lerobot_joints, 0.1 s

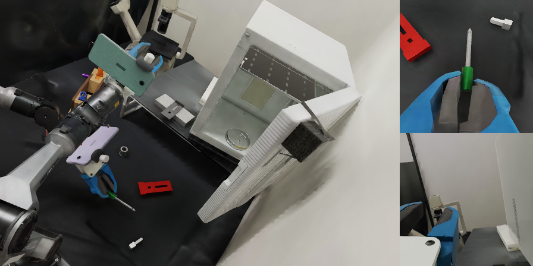R joints 20 65 -55 29 -20 120, 454 -161 450, 97 11 20, 15 -96 -21, 35. L joints -55 112 -86 -36 30 -176, 246 -269 58, 15 -73 -67, -98 -17 -3, 13. Camera -174 -509 867, 74 13 -66, 47 -80 37
{"right_j1.pos": 20.3, "right_j2.pos": 65.3, "right_j3.pos": -55.2, "right_j4.pos": 28.6, "right_j5.pos": -20.1, "right_j6.pos": 120.2, "right_grip.pos": 24, "left_j1.pos": -55.4, "left_j2.pos": 112.2, "left_j3.pos": -86.3, "left_j4.pos": -35.7, "left_j5.pos": 30.2, "left_j6.pos": -176.2, "left_grip.pos": 9}

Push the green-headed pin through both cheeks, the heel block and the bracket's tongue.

{"right_j1.pos": 20.2, "right_j2.pos": 66.0, "right_j3.pos": -55.2, "right_j4.pos": 27.4, "right_j5.pos": -20.5, "right_j6.pos": 121.0, "right_grip.pos": 24, "left_j1.pos": -52.5, "left_j2.pos": 109.1, "left_j3.pos": -83.7, "left_j4.pos": -36.5, "left_j5.pos": 31.7, "left_j6.pos": -173.8, "left_grip.pos": 0}
